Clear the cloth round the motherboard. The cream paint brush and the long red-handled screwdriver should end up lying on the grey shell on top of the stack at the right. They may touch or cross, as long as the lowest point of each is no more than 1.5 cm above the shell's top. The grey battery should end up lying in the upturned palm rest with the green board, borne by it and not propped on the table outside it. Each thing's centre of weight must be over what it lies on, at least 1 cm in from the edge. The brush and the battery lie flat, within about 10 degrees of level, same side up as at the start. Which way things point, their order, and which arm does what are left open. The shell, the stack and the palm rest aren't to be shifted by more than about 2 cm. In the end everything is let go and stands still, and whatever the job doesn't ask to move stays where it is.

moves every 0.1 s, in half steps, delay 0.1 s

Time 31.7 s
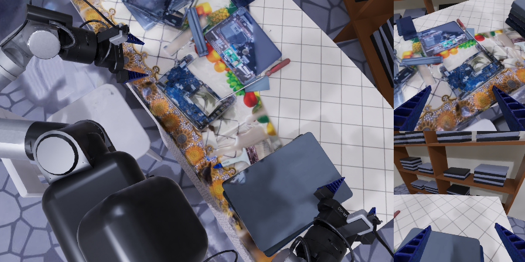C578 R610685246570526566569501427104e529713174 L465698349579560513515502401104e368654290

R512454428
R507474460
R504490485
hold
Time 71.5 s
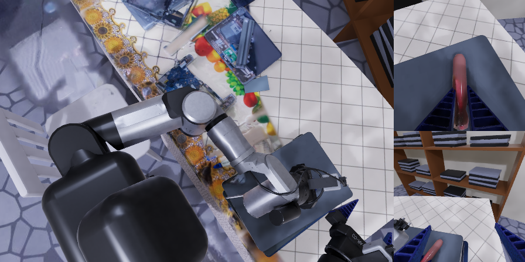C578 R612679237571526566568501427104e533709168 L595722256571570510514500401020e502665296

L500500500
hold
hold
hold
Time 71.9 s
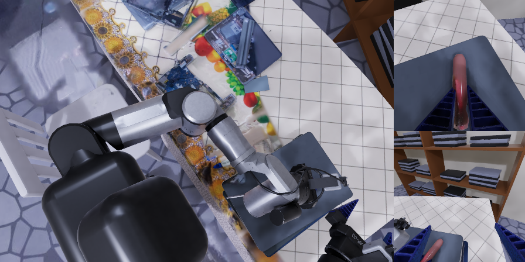C578 R612679237571526566568501427104e533709168 L595722256571570510514500401020e502665295

hold
L500502500500500500515
L500502500500500500515
L500500500500500500513
hold
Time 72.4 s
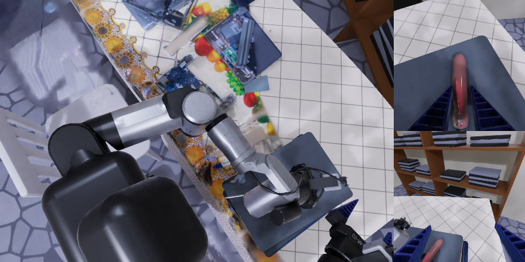C578 R612679237571526566568501427104e533709168 L595722256570570510514500401033e502665296

hold
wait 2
L490482507
L479462514
L465440533496498502500
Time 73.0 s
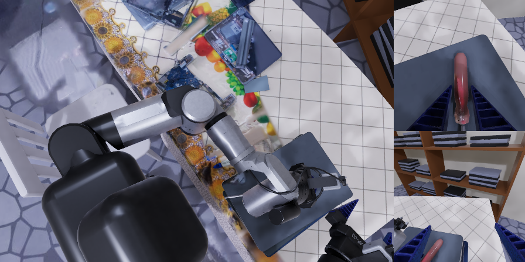C578 R612679237571526566568501427104e533709168 L593719258570571510514500401034e501663300

L455430546490498503500
L452428557490496503500
L449434557489496504500
L450436560489498504500
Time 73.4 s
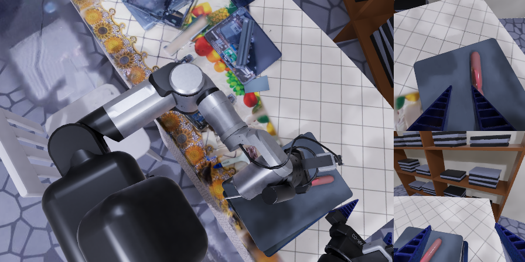C578 R612679237571526566568501427104e533709168 L584707268567573508517495402034e496658311

L450438563489498504500
L450440563489496504500
L449440564490496503500
L457450557490498503500
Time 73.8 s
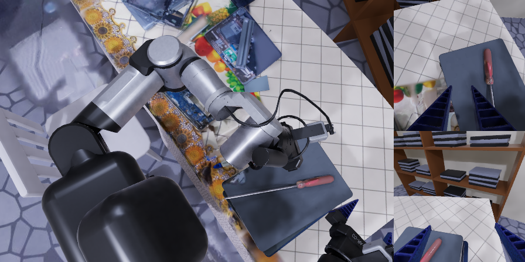C578 R612679237571526566568501427104e533709168 L573695281564577503519488403034e487653324

L464460548493498502500
L481478526
L495492506
hold
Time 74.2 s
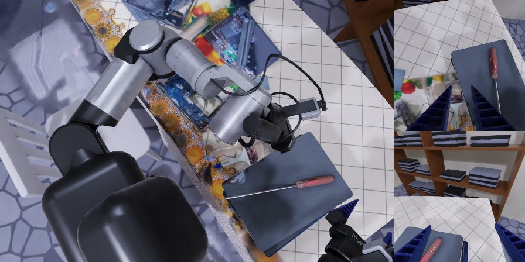C578 R612679237571526566568501427104e533709168 L567688288563577501521484404034e479650330

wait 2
L498526506500496500500e494510505
L487596518497490500500e478536519
L457680520495488504500e456566532
L410734497489492512500e438582536
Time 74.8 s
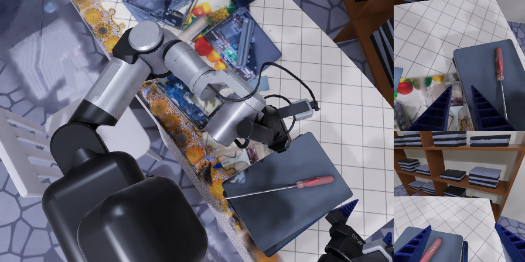C578 R612679237571526566568501427104e533709168 L565706291564576503527482405034e474656333

L367732457478498516500e430582530
L352688433472504517500e430566522
L387616444479504514500e452540514
L449546474491502508500e481516506
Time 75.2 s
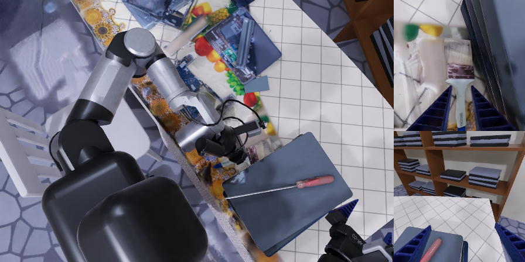C578 R612679237571526566568501427104e533709168 L539744281556582491530470409034e463669338

L491508496
hold
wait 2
L503500500501498496500
L504504498503498492500
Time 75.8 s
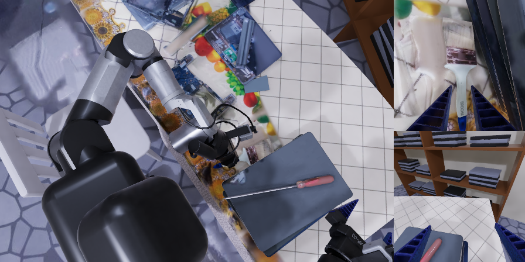C578 R612679237571526566568501427104e533709168 L539744281557582491529469409034e462671338

L499508494504498495500
L498508493504498495500
L499506494503498492500
L499508494503498492500
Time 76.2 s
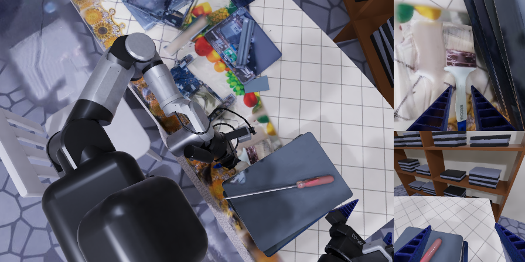C578 R612679237571526566568501427104e533709168 L539745280561579494529470409034e462674337

L499508494505498494500
L499506494504498495500
L499506494502498494500
L501508496503498492500
